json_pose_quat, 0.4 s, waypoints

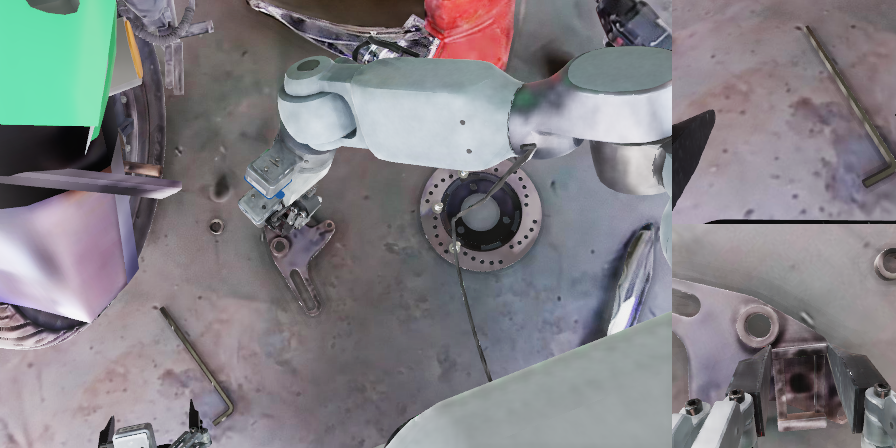R 401 52 34, -15 31 -94, 89 45 0, 35. L 211 283 101, 70 -11 -71, -15 -99 0, 100. Camera 117 67 1201, 21 -8 -97, -35 -94 0
{"right": {"position": [0.401, 0.052, 0.034], "rotation": [0.147, -0.514, -0.840, -0.092], "gripper": 0.035}, "left": {"position": [0.211, 0.283, 0.101], "rotation": [0.031, 0.921, -0.069, 0.381], "gripper": 0.100}}

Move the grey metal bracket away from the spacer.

{"right": {"position": [0.397, 0.052, 0.021], "rotation": [0.148, -0.513, -0.841, -0.092], "gripper": 0.015}, "left": {"gripper": 0.101}}
